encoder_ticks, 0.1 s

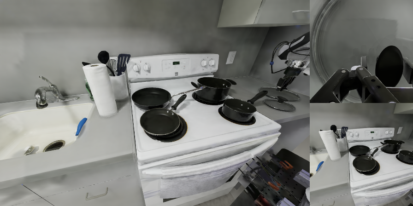R joints -41 45 -25 -75 20 117 -59, 393 -630 36, 1 -1 -100, 17 98 -1, 54. Camera 190 575 404, 75 -40 -53, -48 -88 -2
1586,2557,1762,1194,2272,3376,1372,54

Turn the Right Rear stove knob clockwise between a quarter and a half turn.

1588,2550,1760,1190,2270,3366,1373,54
